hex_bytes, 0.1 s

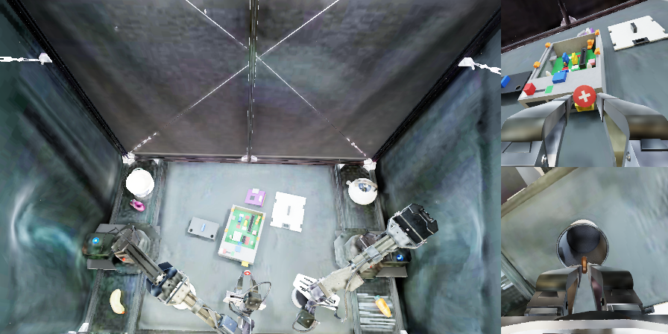R 235 1103 59, -1 100 0, -86 -1 52, 6. L 10 1158 120, 10 29 95, 94 28 -19, 23. Camera 1251, 2 89 45, 100 -2 0

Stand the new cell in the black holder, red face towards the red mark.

8467F885E800800800FFF7FC7FE803806800802DB7
